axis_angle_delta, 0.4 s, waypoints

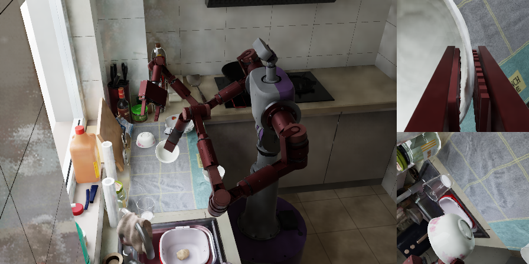R 575 -106 248, 21 72 -66, -60 -44 -67, 92. L 470 104 227, 18 -52 -83, -52 -77 37, 5. Camera 511 1558 1278, -9 -82 -56, -99 11 0

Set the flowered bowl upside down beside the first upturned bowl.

right position: -0.9 4.4 4.2; rotation: 0.87 0.35 -0.35 26.7
left position: 4.7 -4.9 8.0; rotation: -1.00 -0.04 -0.03 31.7; gripper: 0.0
